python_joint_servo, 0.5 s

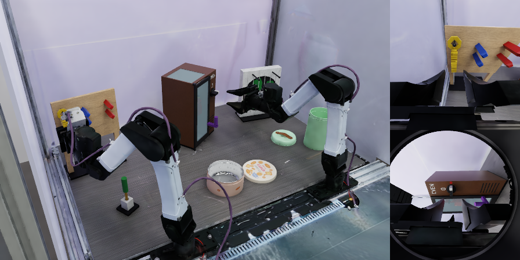R joints 13 99 44 54 -5 90, 468 -148 209, 95 31 -2, -2 0 -100, 50. L joints 35 99 49 60 29 -6, 450 514 230, 99 9 15, 9 -100 2, 46. Camera -624 606 853, 75 -40 -52, -47 -88 0
right.servo_j([0.220, 1.733, 0.770, 0.939, -0.091, 1.577])
right.gripper.move(0.050)
left.servo_j([0.603, 1.724, 0.851, 1.048, 0.509, -0.104])
left.gripper.move(0.046)

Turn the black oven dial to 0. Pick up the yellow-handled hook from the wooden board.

right.servo_j([0.266, 1.872, 0.974, 0.877, -0.034, 1.578])
left.servo_j([0.528, 1.834, 1.073, 0.936, 0.425, -0.087])
